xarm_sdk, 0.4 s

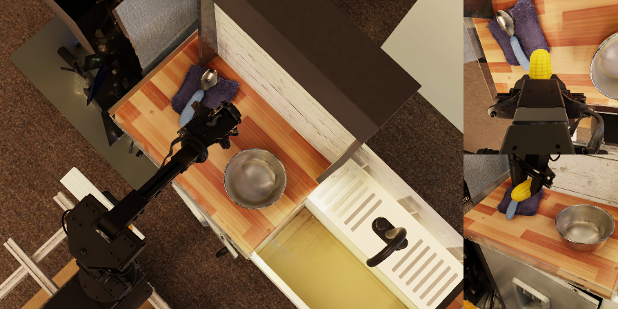R 307 62 101, -4 28 -96, -13 -95 -27, 27. Camera 169 -146 1163, 12 13 -98, 70 -71 0
arm.set_servo_cartesian([306.9, 61.7, 100.9, -164.4, 4.0, -6.5])
arm.set_gripper_position(417)

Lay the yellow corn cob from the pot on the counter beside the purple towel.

arm.set_servo_cartesian([298.7, 174.7, 93.1, -159.8, 0.7, -0.9])
arm.set_gripper_position(249)
